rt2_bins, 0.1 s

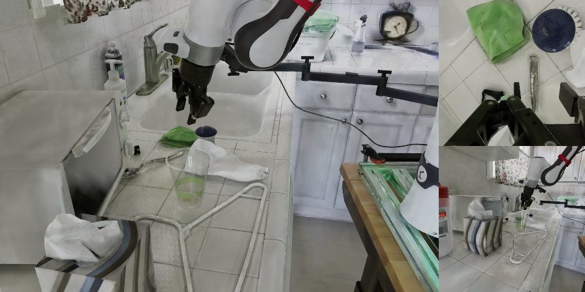R 554 -191 331, 25 -30 -92, -59 71 -39, 51. Camera 453 636 673, 2 -89 -46, -100 -2 0

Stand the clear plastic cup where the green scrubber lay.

0 125 149 131 128 128 112 113
